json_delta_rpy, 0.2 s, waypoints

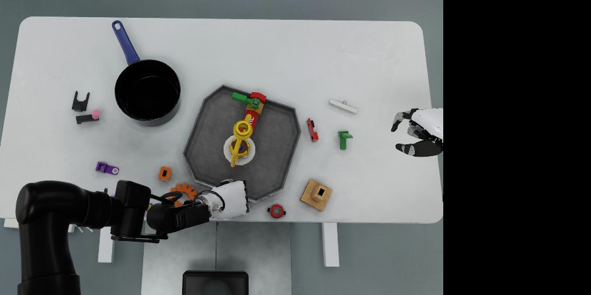R 422 -391 150, -12 70 -70, 98 18 1, 29, tips -54 113 197, -55 178 187, -64 128 153, -84 130 144, -104 131 134. L 281 -28 -41, -17 -4 -98, 22 -98 1, 28, tips 38 126 192, 44 182 195, 56 131 159, 76 135 150, 96 137 141. Camera 181 -6 993, 24 0 -97, 2 -100 0

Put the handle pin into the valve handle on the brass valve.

{"right": {"position": {"x": 0.2, "y": 0.1, "z": 0.2}, "grip": 0.34, "thumb": {"thumb_x": 0.0, "thumb_y": 0.5, "thumb_z": 0.0}, "index": {"index_x": -0.1, "index_y": -0.4, "index_z": 0.1}}, "left": {"position": {"x": -1.0, "y": 1.7, "z": -3.1}, "rotation": {"roll": 0.2, "pitch": 0.1, "yaw": 0.0}, "grip": 0.36}}
